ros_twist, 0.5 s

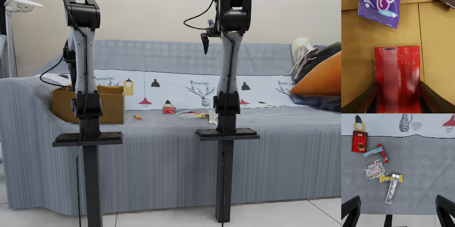R 272 -275 306, 46 -1 -89, 1 -100 2, 98. L 293 309 56, 29 -2 -96, -9 -100 0, 50. Camera -790 80 226, 97 -14 -18, -14 -99 0

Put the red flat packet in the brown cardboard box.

right_twist: {linear: {x: 0.000, y: 0.000, z: 0.000}, angular: {x: 0.00, y: 0.00, z: 0.00}}
right_gripper: {position: 0.098}
left_twist: {linear: {x: 0.000, y: 0.001, z: -0.001}, angular: {x: 0.00, y: 0.00, z: 0.00}}
left_gripper: {position: 0.046}
